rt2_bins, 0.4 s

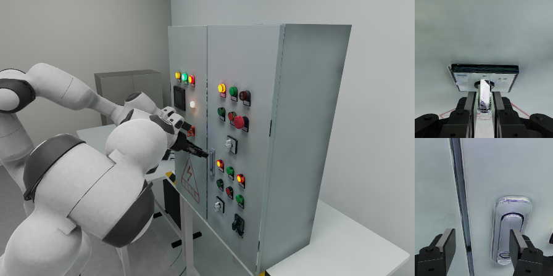R 580 -1 385, 82 0 -57, 0 -100 0, 45. L 586 187 336, 61 -1 -79, 2 -100 3, 13. Camera 106 -818 835, 48 79 -38, 85 -52 0

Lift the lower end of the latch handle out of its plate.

0 135 128 128 128 128 128 120 128 128 128 128 128 128 254
